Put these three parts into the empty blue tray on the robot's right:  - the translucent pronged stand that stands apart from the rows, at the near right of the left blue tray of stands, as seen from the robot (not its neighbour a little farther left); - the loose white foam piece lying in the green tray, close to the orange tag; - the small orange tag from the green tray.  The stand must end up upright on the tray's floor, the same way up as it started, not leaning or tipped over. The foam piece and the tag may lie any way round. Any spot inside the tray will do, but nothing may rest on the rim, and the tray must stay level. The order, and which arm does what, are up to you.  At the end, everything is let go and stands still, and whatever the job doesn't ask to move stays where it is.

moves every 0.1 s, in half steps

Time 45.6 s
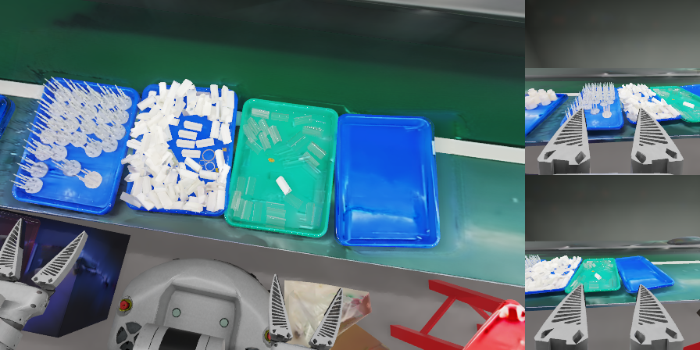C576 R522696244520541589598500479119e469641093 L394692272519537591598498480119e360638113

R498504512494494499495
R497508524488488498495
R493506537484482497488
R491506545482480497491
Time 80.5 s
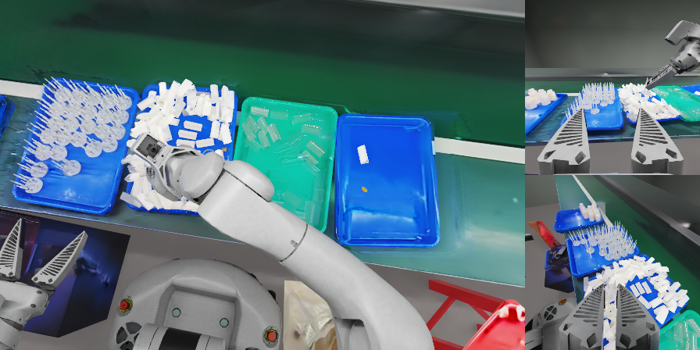C576 R446699306453583532556500583027e536641224 L394692272519537591598498480119e360638113

R648510502498518498500e598470436
R652498513502518498500
R647498508502518500500
R648502506502518498500
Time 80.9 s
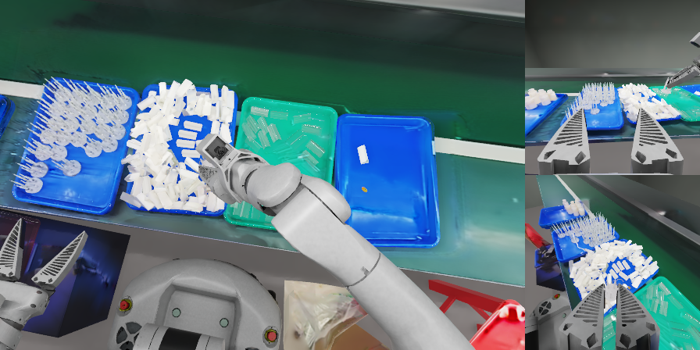C576 R474700307457583537566500576027e552636211 L394692272519537591598498480119e360638113

R648504506500518498500
R648504506500518500500
R649502507500520500500
R650504505500520498500
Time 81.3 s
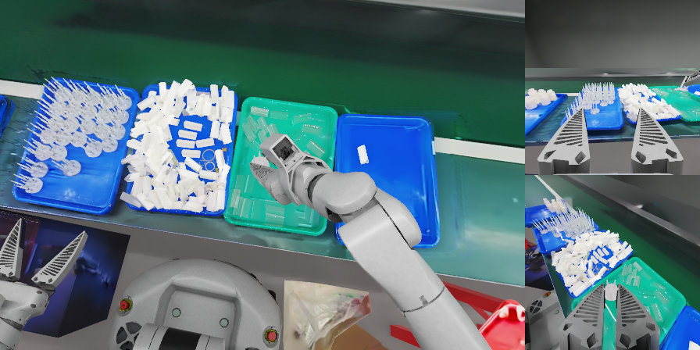C576 R502700308462582542574500567027e561633198 L394692272519537591598498480119e360638113

R648504504500518498500
R646506502500518498500
R646506502500518500500
R646506502500518500500e508506469
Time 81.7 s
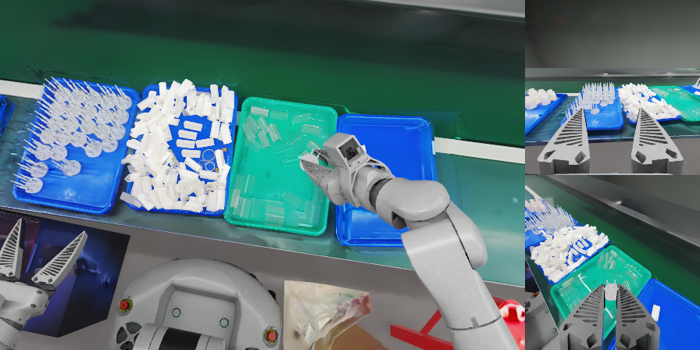C576 R530699310468582547582499558027e565630189 L394692272519537591598498480119e360638113

R646506502498518498500e504510478
R640522491496518499500
R635512498498518500500
R632506501500516500500
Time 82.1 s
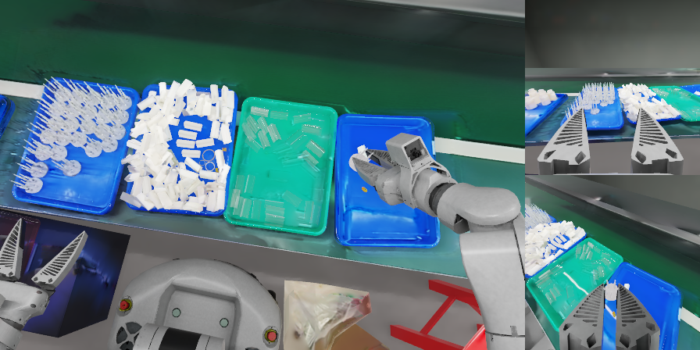C576 R558701309474583550588500547027e565631186 L394692272519537591598498480119e360638113

R607512503500514500500
R587518505500512500500
R558536503500508500500e489528512
R544548503e485534513
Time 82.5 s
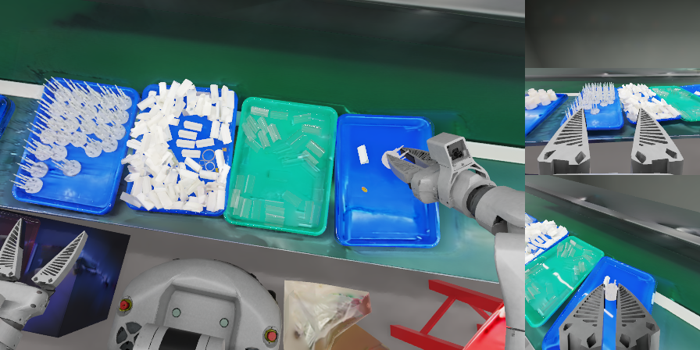C576 R575704311478582553592499540027e564633188 L394692272519537591598498480119e360638113

R518584489
R507586493
R503568496
R500550498
